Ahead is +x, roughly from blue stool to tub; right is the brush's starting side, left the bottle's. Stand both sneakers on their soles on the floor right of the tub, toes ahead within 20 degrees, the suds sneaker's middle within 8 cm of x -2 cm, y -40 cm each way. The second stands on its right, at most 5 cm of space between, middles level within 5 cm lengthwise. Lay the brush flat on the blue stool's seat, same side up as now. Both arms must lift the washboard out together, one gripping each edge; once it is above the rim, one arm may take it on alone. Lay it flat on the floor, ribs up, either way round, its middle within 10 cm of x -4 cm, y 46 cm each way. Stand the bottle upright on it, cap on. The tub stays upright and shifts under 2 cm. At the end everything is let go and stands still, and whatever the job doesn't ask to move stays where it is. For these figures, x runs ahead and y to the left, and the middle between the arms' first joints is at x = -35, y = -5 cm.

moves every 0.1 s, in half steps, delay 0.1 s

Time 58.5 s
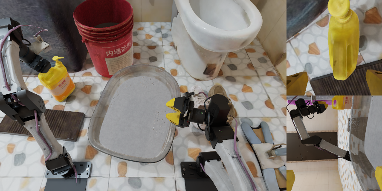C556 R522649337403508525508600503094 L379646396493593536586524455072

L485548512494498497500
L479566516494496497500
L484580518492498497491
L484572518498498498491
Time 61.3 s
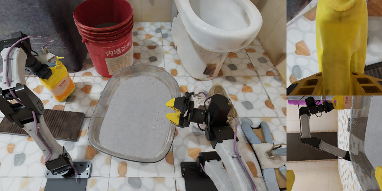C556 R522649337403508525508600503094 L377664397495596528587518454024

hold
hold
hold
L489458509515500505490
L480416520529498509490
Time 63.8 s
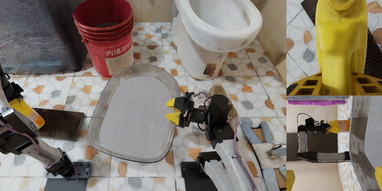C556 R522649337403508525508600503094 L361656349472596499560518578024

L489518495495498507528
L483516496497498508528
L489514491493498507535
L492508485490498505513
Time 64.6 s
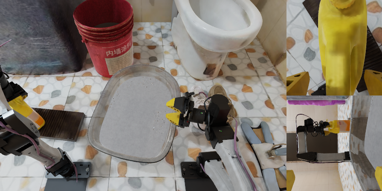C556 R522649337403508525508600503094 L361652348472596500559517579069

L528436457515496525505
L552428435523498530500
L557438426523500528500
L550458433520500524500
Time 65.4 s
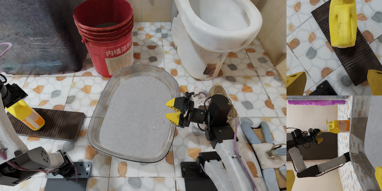C556 R522649337403508525508600503094 L375635336458588521559509580075

L482514502493496507500
L482510504495496509500
L484508504497496508500
L488504505499498506500
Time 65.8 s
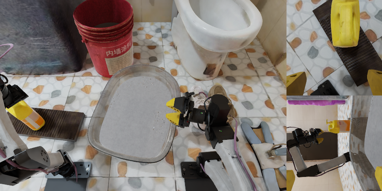C556 R522649337403508525508600503094 L374637335457589518558512581075

L492500503
L496498502
hold
hold
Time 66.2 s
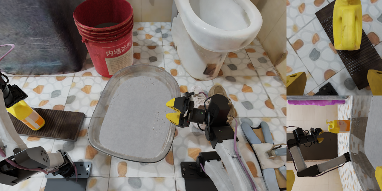C556 R522649337403508525508600503094 L372637336454587517557514581075

hold
hold
hold
hold
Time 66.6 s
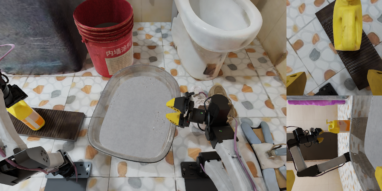C556 R522649337403508525508600503094 L372637336454587517557514581075

hold
hold
hold
hold
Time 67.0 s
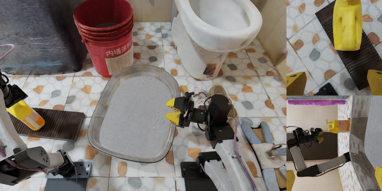C556 R522649337403508525508600503094 L372637336454587517557514581075

hold
hold
hold
hold
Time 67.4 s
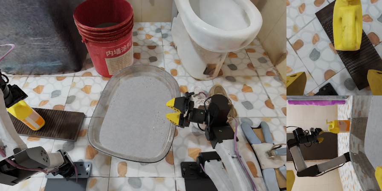C556 R522649337403508525508600503094 L372637336454587517557514581075

done
